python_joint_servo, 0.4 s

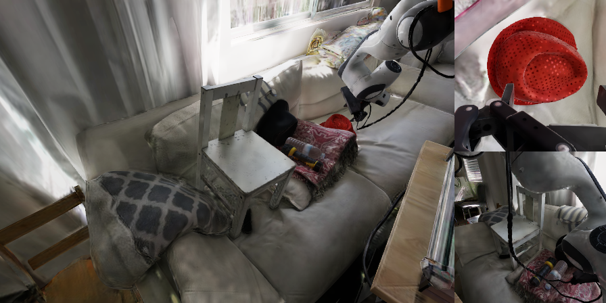R joints -30 73 -17 -81 88 170 12, 472 -544 231, 32 -29 -90, 70 -56 43, 84. Camera 253 614 892, 52 -54 -67, -74 -67 -4
arm.servo_j([-0.518, 1.281, -0.288, -1.407, 1.535, 2.964, 0.209])
arm.gripper.move(0.084)

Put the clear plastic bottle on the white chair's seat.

arm.servo_j([-0.535, 0.988, -0.246, -1.755, 1.468, 2.796, -0.283])
arm.gripper.move(0.085)
